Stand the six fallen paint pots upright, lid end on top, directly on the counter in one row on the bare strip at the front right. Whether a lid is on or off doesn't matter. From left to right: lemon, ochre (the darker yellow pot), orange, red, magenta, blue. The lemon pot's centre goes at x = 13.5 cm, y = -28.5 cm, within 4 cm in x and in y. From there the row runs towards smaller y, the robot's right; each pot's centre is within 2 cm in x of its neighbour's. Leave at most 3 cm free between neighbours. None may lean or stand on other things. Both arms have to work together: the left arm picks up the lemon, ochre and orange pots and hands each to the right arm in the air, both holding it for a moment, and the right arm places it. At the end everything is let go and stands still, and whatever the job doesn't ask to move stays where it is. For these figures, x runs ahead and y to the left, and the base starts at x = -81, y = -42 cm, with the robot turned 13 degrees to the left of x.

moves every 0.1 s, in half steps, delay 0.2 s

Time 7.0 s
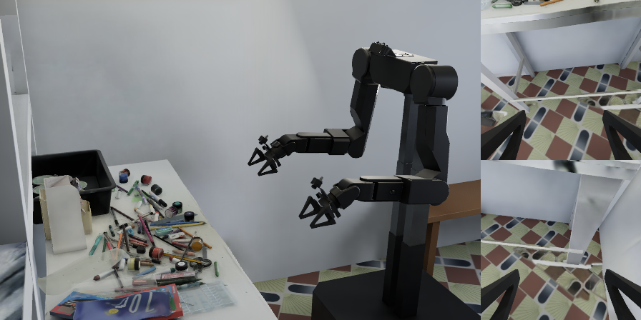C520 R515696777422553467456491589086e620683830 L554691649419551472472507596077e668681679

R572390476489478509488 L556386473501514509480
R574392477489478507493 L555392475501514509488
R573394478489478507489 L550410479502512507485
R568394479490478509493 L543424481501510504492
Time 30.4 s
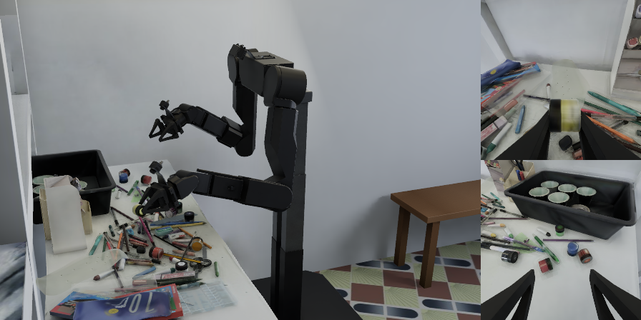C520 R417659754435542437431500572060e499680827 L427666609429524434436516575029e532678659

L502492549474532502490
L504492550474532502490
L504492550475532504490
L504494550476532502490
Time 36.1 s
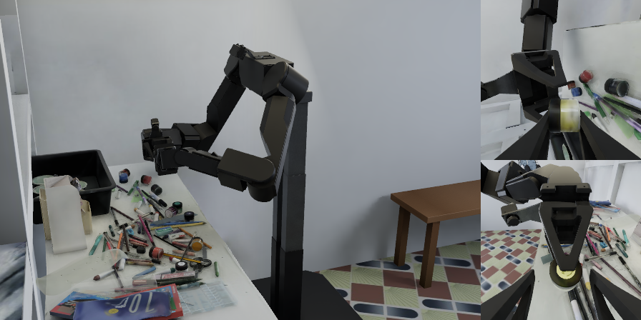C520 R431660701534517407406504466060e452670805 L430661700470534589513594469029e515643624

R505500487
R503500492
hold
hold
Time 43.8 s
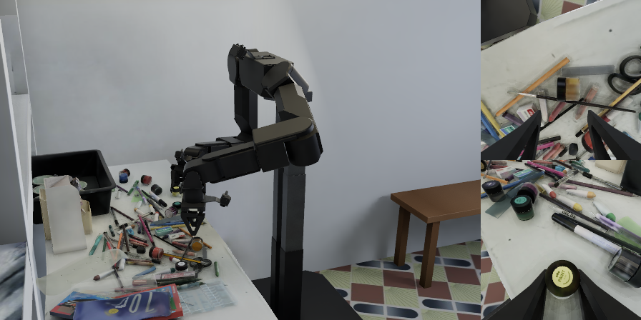C520 R441694706469549418407501536032e497685809 L466684611498600501503501400051e540606608

L504504495
hold
hold
hold
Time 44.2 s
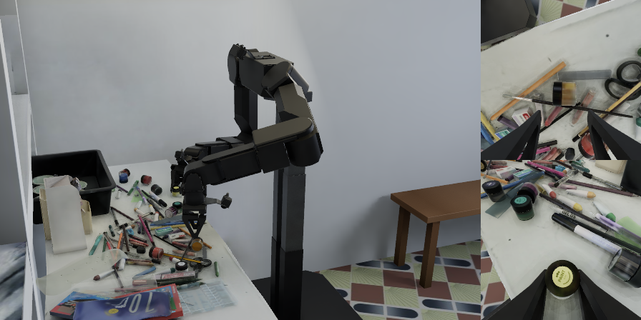C520 R441694706469549418407501536032e497685809 L467685609499600500504500400051e540606608

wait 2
R502502501500500500522 L504510499499504497500
R502502501500500500522 L511520499499510497500
R500498500500500500517 L510526501501506498500
R491486501 L507522498
R491486501 L501514498
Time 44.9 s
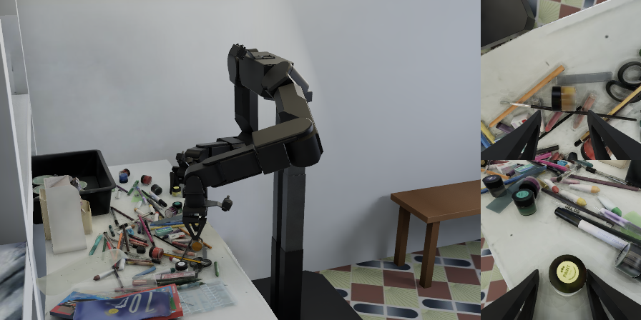C520 R442696706470550419406501535051e498685809 L467687609500600500500500400051e539607608

R491486501 L500512500
R492488499 L500514500
R494490500 L502514501
R496490501 L502512501
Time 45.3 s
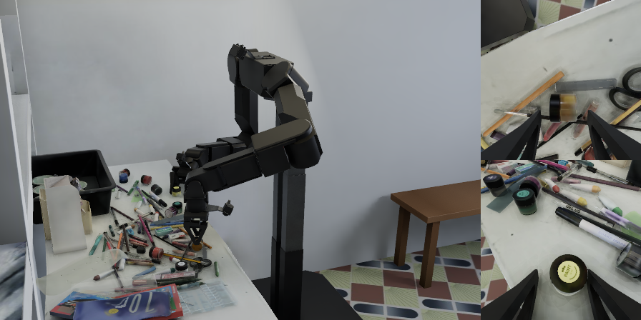C520 R443696706470550419406501535052e498685809 L468691609500600499500499400051e539608608

R496492499 L500510500
R496494499 L500506500
R496494499
R497494497
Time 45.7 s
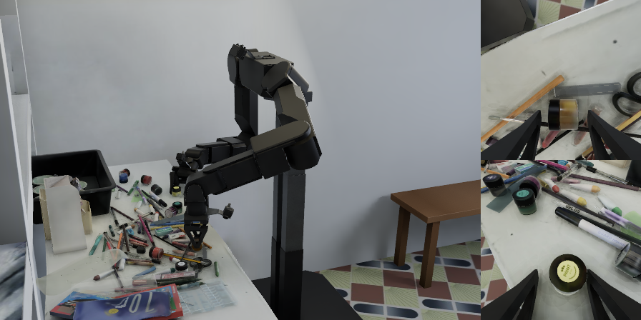C520 R442696706470550419406501535052e498685809 L468693609500600500500500400051e538609609

R499496497
hold
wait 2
R506480513 L500500500500500500469
R511464525 L500500500500500500469
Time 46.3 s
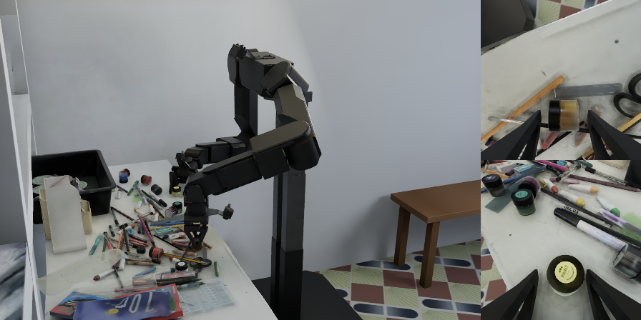C520 R442696706470550419406501535052e497685810 L468693609500600500500500400051e538609609

R509442535493498508507 L500500500500500500480
R509440541491494514507 L500500500500500500492
R507458534487488519505 L500474500500500500492
R500470525483486524500 L500446500500500500492
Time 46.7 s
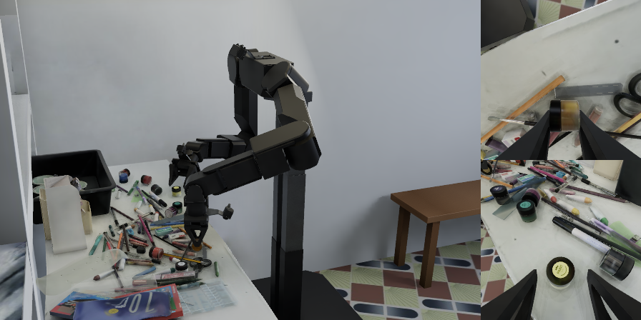C520 R442688710469548418406498534056e497684813 L468693609500600500500500400029e538609609

R497490520487488521500 L491422508503500503490
R494494517490490518500 L483404511503498510490
R495496513491490514500 L478400514504498512490
R491498514491490514500 L476414534511498510490
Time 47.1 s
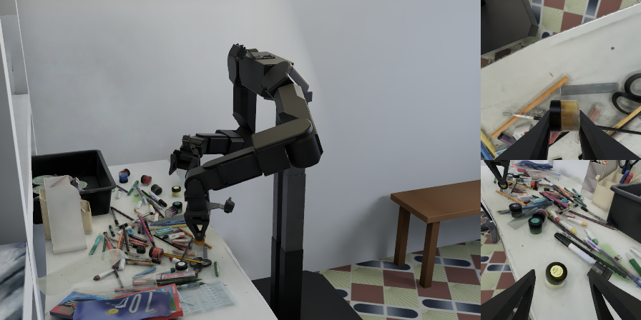C520 R443680713472529409404486525059e494682822 L469685611502600502501502400029e540606608

R483498513491490514500 L469424548513496511490
R478500514491490514500 L465432558515496512490
R483504511497494509500 L472448543511500512490e498478499
R483506511497494508500 L472460545511500512490e492482499
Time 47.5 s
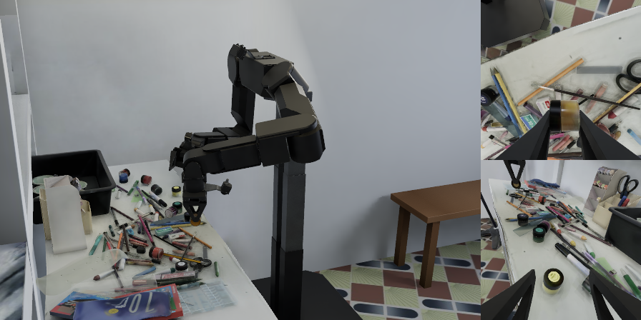C520 R442677714477518404404479519059e491680826 L466675617500599510505510401029e541603608

R484498509490490509500 L471468560514496507490
R477498511490490509500 L470472574517496506490
R480506510496494505500 L474476559513502506490
R480504510495492502500 L468474563514504509490
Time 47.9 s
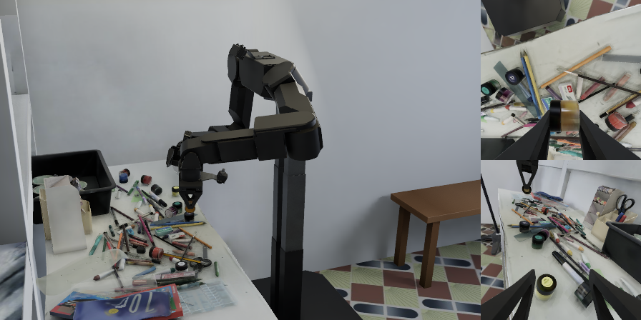C520 R440675716483509402405474514059e487678828 L462669625495598519510520403029e540602608

R478498509490486503500 L465468564516496508490
R466498512490486505500 L458464579518498510490
R473506510495492502500 L468468563513502511490e475494500
R478506507497492497500 L470468557514502509490e475492500
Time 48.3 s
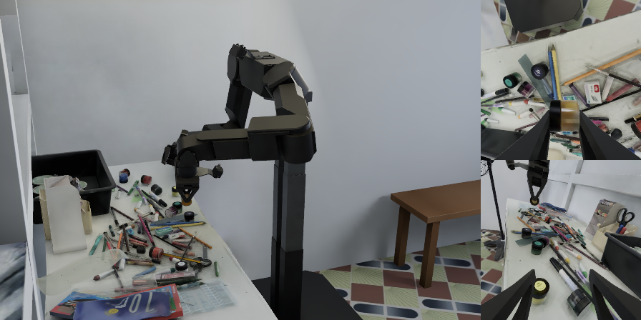C520 R437672717492500400405471508059e481676830 L458668637493595529514530406029e536604608

R481500506492486493500 L471470560515498505490
R470494509490484492500 L467474578520498505490
R475502506496490494500 L475476566513504505490
R482506504499490491500 L475474559513502506490
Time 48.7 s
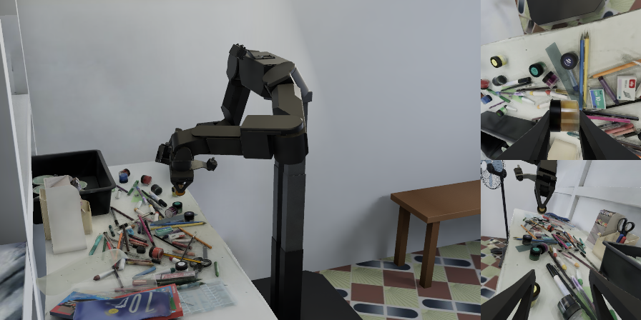C520 R433670718501493400404471501059e474674830 L452665647488591539516541410029e531605608

R487500500496486486500 L472470562517496506490
R475494498494486485500 L466466579521500507490
R479500499498490489500 L477474562515504505490
R485508495501492485500 L478476558516502503490
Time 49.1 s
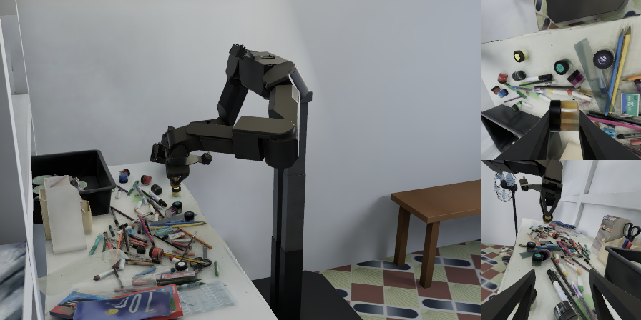C520 R430667718510488401403477493059e467671828 L447662658486586548518550416029e526608609

R492504491500488481500 L476476564518496502490
R487498487500486481500 L469474578522498503490
R487498489500492487500 L481478561516502503490
R495504484500492487500 L481478555514502503490
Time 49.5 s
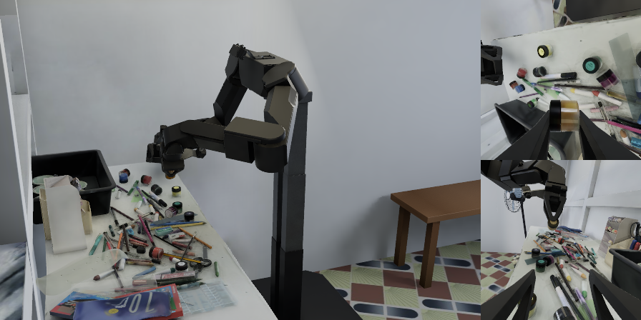C520 R427666718517485403402486485059e461669826 L442659669484580558520560423029e520612611

R505504479498488480500 L477476562518500502490
R501498473499488478500 L470474581523500501490
R499500478499492485500 L481482557515500501490
R504504476499494489500 L481492549510500501490
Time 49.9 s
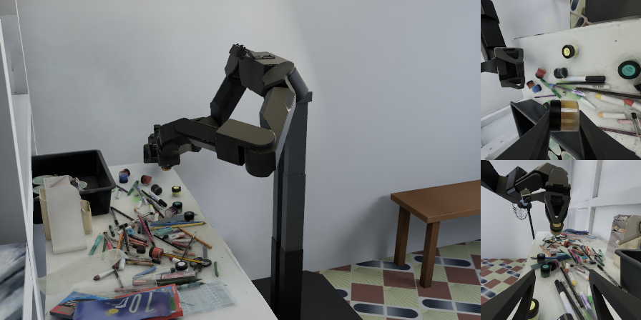C520 R426664715522482404403497478059e456668823 L437657684484571568521570432029e512617614

R509502467502494488500 L477500555508498501490
R514494460500492487500 L476504570510500501490
R510496472498494493500 L486500546508502501490
R509500469 L492506525
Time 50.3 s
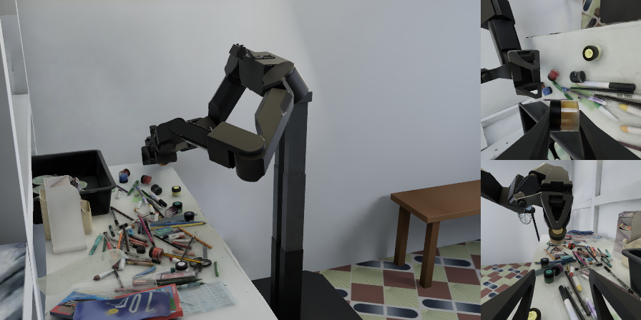C520 R426663712524481405403503475059e454667819 L433657692483568571521573435029e506622617

R510504465 L488512517
R516496459 L489516526
R514496471 L494508523
R510498478 L497502508
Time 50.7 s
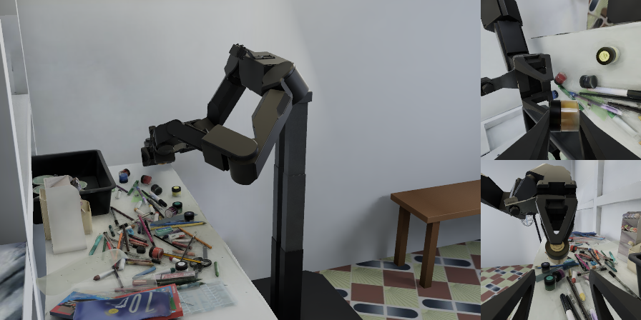C520 R427662707525480405404504474059e453668815 L431659699483566573521575437029e502626620

R510498478 L497500497
R511496474 L498500495
R513496475 L498500495
R510498482
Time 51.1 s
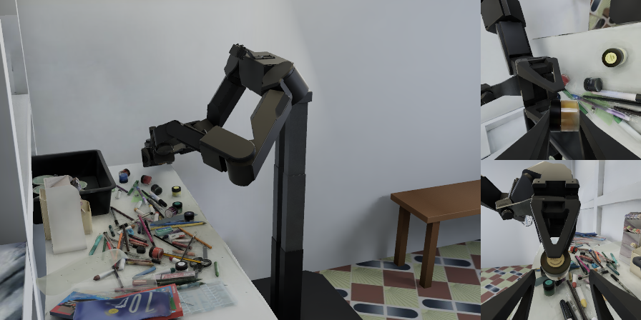C520 R428661703525480405404504473059e453669812 L431660701483566573520575437029e500627621

R510498482
R511498480
R512496479
R510498482
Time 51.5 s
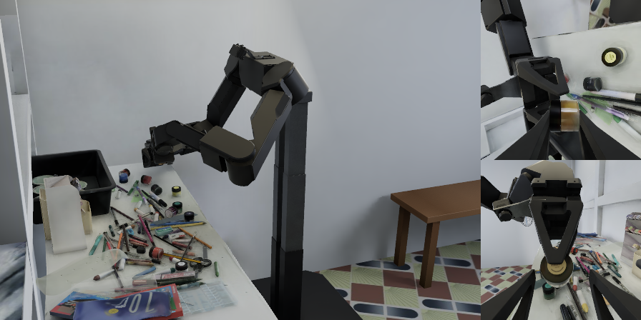C520 R429661701525481405404504474059e453669811 L431660701483566573521575437029e500627621

R508500490
R505502491
R504502493
R504502493
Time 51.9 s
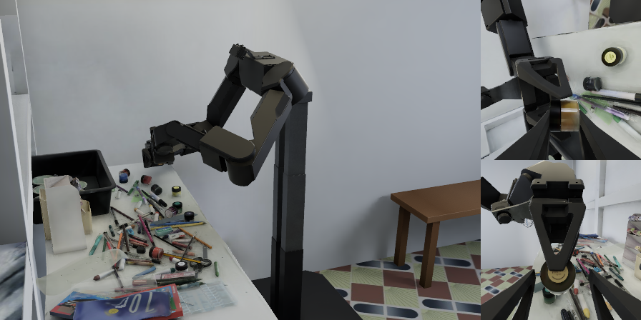C520 R430661699526480405404504473059e453669809 L431660701483566573521575437029e500627621

R506502494
R504502493
R504502495
hold
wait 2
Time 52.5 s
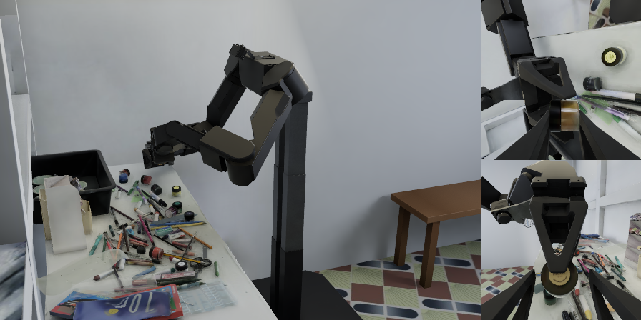C520 R430661698526480406404505473059e453669809 L431660701483566573521575437029e500627621

R501496503501500498487
R505492504501500498487
R505492504498500499468
R505496504499500502477
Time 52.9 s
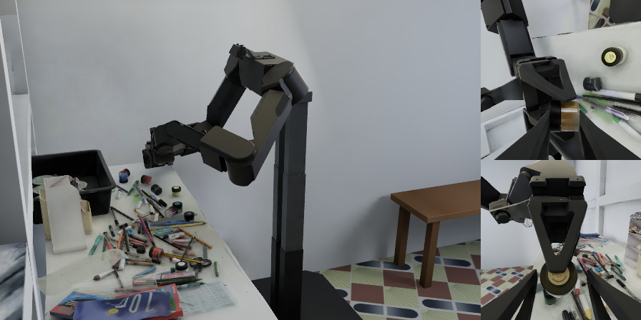C520 R430661698525480405404506473050e453669809 L431660701483566573521575437029e500627621

R502494505499500502487 L503498503
R501494504499500502490 L503498503
R501494504499500502491 L503498503
R502494505497500501491 L503498503
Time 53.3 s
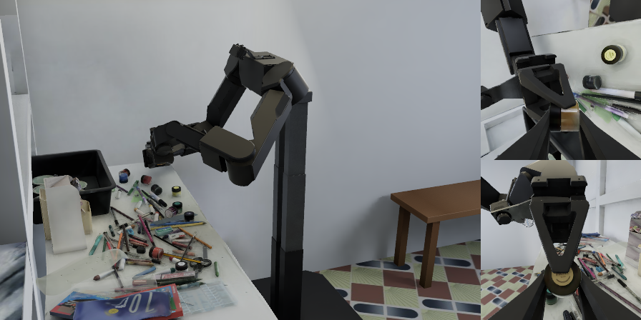C520 R430661698526480405404506473032e453669809 L430660700482566573521575437029e500627621

R502494505 L501498503
R503492503
R504492501
R504494501
R502494501
R502492501
R502494501
R502496501
R502494501 L500500500500500500524
R502496501 L502500501500500500524
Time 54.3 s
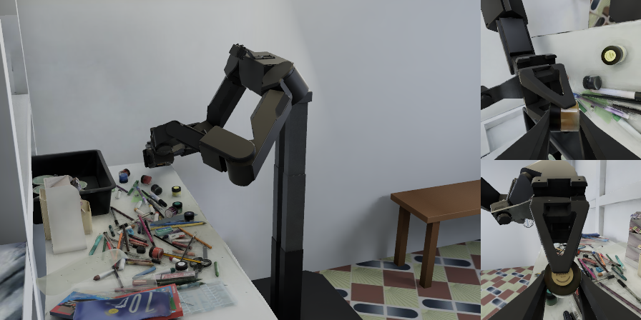C520 R430661698525480405404506473032e453670809 L430660700482566573521575437029e500627621

L500500500500500500518
R489514501505504498490
R489514501505504498490
R494510500
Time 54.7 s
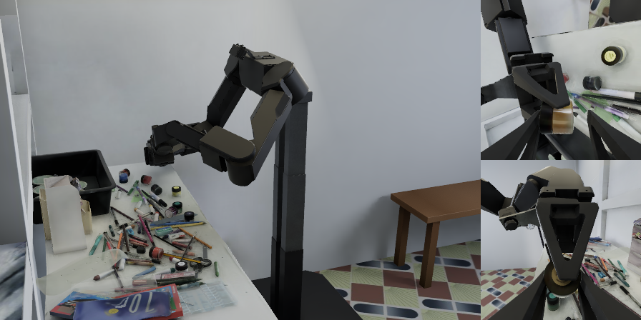C520 R432658698527478406404504471032e453669809 L430660700482566573521575437051e500627621

R496508501
R495520521 L505482480
R491530544 L509466461
R494538549513508498490 L508462433497496503500
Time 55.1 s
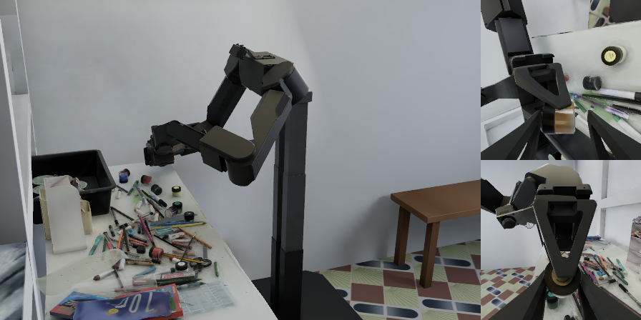C520 R431659699527478406404504472032e453670810 L431660700483566573521575437051e501627621

R494534542522516499490 L505462417494492506500
R511514536517514500490 L506466420494490504500
R523498525514512503490 L503478425490488503500
R520498522516512503490 L501490424488484504500
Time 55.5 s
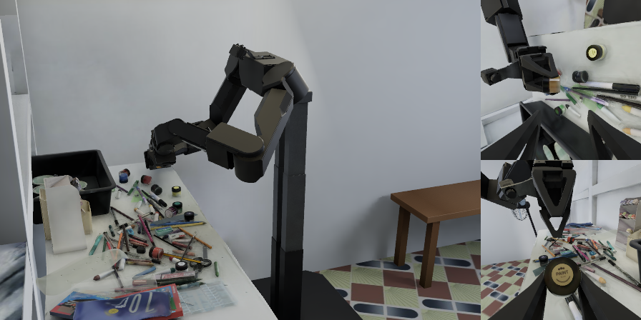C520 R429668707517490402402509482032e458670818 L433656687481568571524573436051e508621616

R519498524516512503490 L500498420486482504500
R516494516509506503490 L499498441490486503500
R520494515508506501490 L499502442491486501500
R516502514515512501490 L497506434488484498500
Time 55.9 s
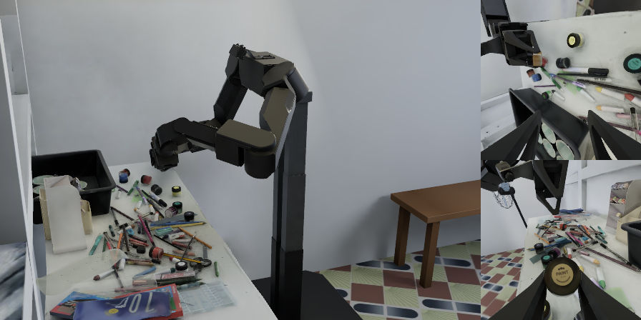C520 R431670710509502400401509492032e463671824 L434656675475573564529568433051e515617613

R524504521516514501490 L499510411486478497500
R522498516509506503490 L498508432490482499500
R519494513509506503490 L497506434491484497500
R510506514516512503490 L499510428489482494500
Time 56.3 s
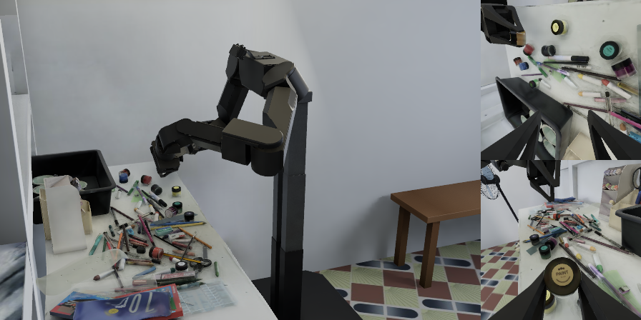C520 R433672712500512401401511501032e468672827 L435657665471577557535564432051e519614611

R521508518516512503490 L498512408486478491500
R521502512510508501490 L499506428489484494500
R516500510511508504490 L497506435492484493500
R511508510516512503490 L502510427489482490500
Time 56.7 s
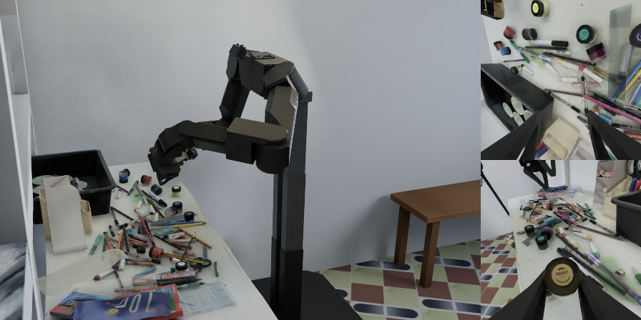C520 R435674715492522403401510510032e472673829 L434660653468582548544558431051e522612610

R518510510516512501490 L500512407486478487500
R517504506510506501490 L501506430491484490500
R515500501508506503490 L499506434492484491500
R511506499512512502490 L504510427492482487500
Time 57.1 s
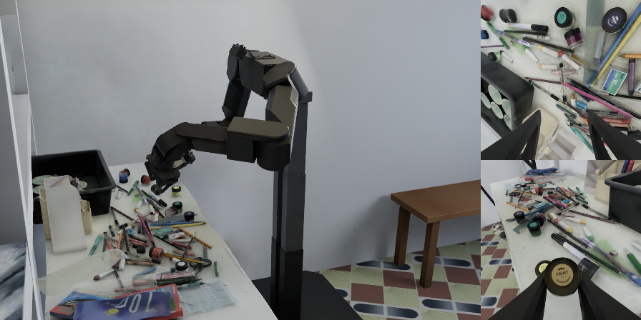C520 R436678718484534407402508520032e477674831 L435662641470587539554550432051e523610610

R520510498513512500490 L501512410489478483500
R522508493513510500490 L500510407489476482500
R517510493513510500490 L501512411493476478500
R520510492511508499490 L499510422492480480500
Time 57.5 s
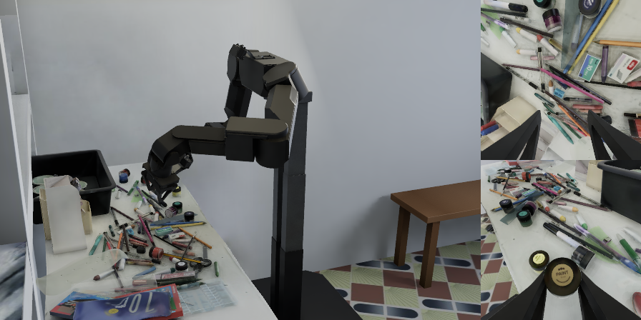C520 R435683720473545415405503531032e481676829 L436665626476592530568538437051e521607610

R522522491 L495512428494482481500
R518532489502500501490 L495512428494482479500
R513540494 L496510433494482481500
R511542491 L496510431494480479500e447472512
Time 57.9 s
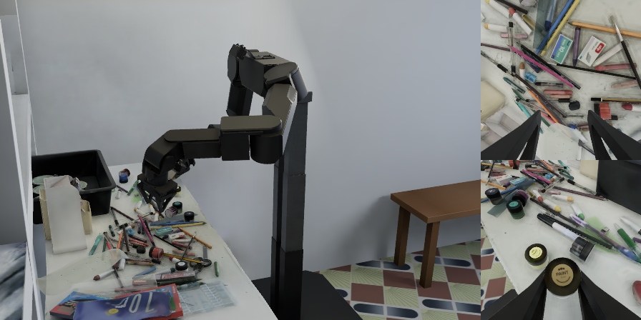C520 R436685720469549418407500536032e483678828 L437668614486596525578526443051e517604610

R510540491 L498512427494480475500e435468518
R510534491 L497508435494482479500
R513528492 L499526449494486485500
R511520491 L504542463498490489500
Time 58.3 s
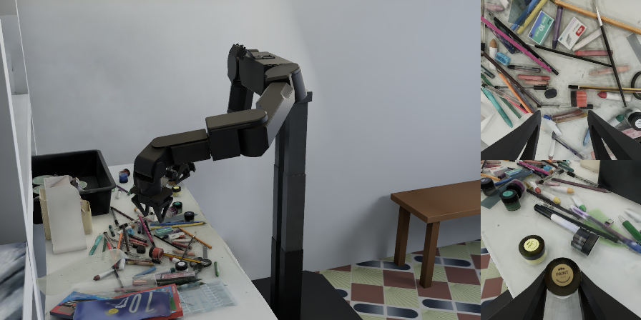C520 R436692719468549419407500536032e485678828 L437670601500598520588510454051e506601613

R511516491 L504546470498490489500
R511514491 L508546477498492487500e457504519
R511510493 L507532486499494491500e467496516
R511506493 L505518487496496494500
